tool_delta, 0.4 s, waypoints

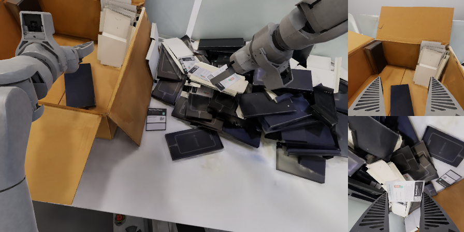R 249 473 420, -11 93 36, -78 14 -61, 82. L -223 461 448, -10 54 84, 99 -2 13, 119. Camera 686, 16 87 47, 98 -18 0

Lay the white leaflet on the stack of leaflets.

R484601528474492460494 L550507468493512506501
